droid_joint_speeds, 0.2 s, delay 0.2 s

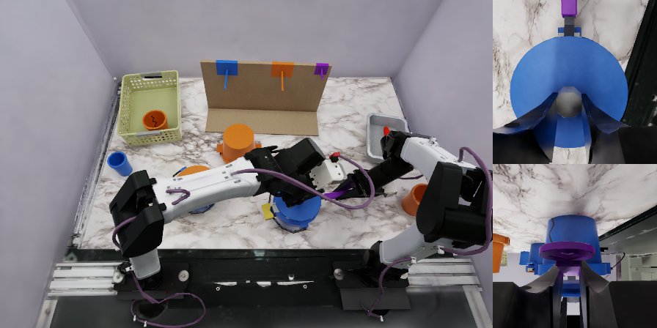R joints -13 92 54 -66 -28 62, 213 -240 93, -12 51 -85, -98 -21 1, 18. L joints -65 103 86 -37 7 10, 182 -103 155, 14 -58 -81, -97 -23 0, 26. Camera -109 44 852, 49 -1 -87, -1 -100 0

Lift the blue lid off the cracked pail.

[0.00, 0.00, 0.00, 0.00, 0.00, 0.00, 1.00, -0.01, -0.01, 0.03, -0.04, -0.02, -0.01, 1.00]
